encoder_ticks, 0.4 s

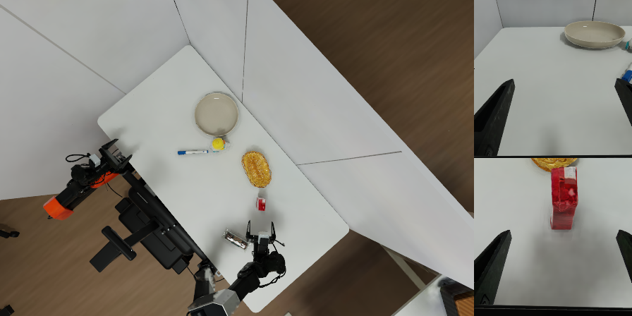R joints -12 98 -51 4 46 -41, 352 -299 110, 59 60 -54, 71 -71 -1, 90. L joints -1 1 -2 1 1 0, 112 332 122, 100 2 1, 2 -100 -1, 90. Camera 417 -72 1130, 4 5 -100, 76 -65 0
1908,3164,1472,2094,2573,1581,90,2039,2054,2030,2065,2056,2051,90

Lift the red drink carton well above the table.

1940,3187,1476,2042,2554,1613,90,2039,2054,2030,2065,2056,2051,90
